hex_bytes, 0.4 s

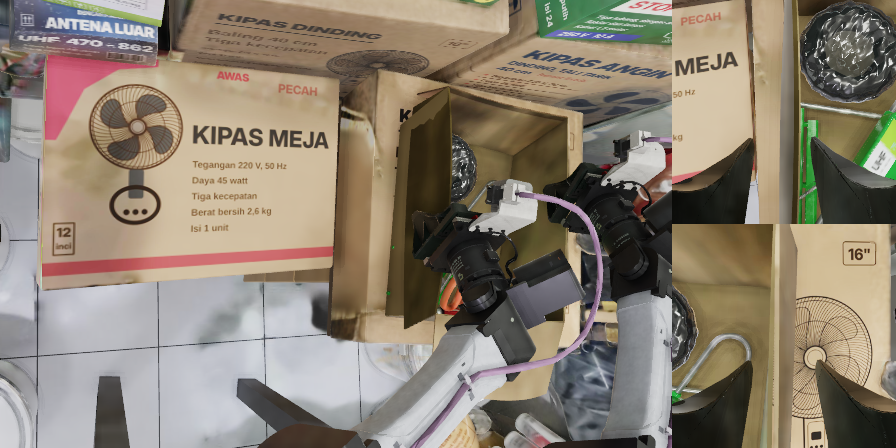R 649 702 139, 14 69 71, 99 -11 -9, 46. L 423 712 88, 2 59 81, 99 9 -9, 42. Camera 851, 36 93 10, 93 -36 0

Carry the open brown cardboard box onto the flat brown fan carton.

80D8118017F580580972F7FC8037FD80B8097FE73D
